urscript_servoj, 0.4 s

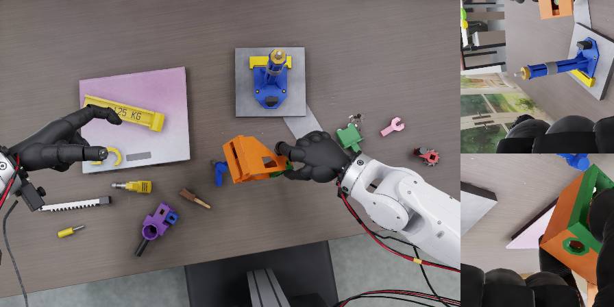R joints -75 -34 43 -113 -18 4 12, 387 -69 161, -21 82 -53, -98 -16 14, 29, tips 9 -122 196, 12 -165 192, -3 -123 118, 10 -123 107, 23 -120 99. L joints 34 -16 -35 -87 -51 11 -54, 450 239 387, -28 -96 -6, 66 -15 -74, 74, tips -51 97 200, -42 187 201, -27 122 116, -12 121 111, 6 120 104. Camera 347 50 1167, 8 -1 -100, -16 -99 0
servoj([-1.3089, -0.5894, 0.7585, -1.9777, -0.3185, 0.0626, 0.2135]) # right
rq_move(176) # right
set_thumb([0.009, -0.122, 0.196]) # right
set_index([0.012, -0.165, 0.192]) # right
set_middle([-0.003, -0.123, 0.118]) # right
set_ring([0.010, -0.123, 0.107]) # right
set_little([0.023, -0.120, 0.099]) # right
servoj([0.5901, -0.2822, -0.6081, -1.5265, -0.8826, 0.1850, -0.9473]) # left
rq_move(47) # left
set_thumb([-0.051, 0.097, 0.200]) # left
set_index([-0.042, 0.187, 0.201]) # left
set_middle([-0.027, 0.122, 0.116]) # left
set_ring([-0.012, 0.121, 0.111]) # left
set_little([0.006, 0.120, 0.104]) # left

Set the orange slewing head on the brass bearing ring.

servoj([-1.3438, -0.6492, 0.8314, -1.8983, -0.0862, -0.0227, 0.1647]) # right
rq_move(255) # right
set_little([0.024, -0.120, 0.099]) # right
rq_move(45) # left
set_thumb([-0.050, 0.097, 0.200]) # left
set_index([-0.041, 0.186, 0.201]) # left
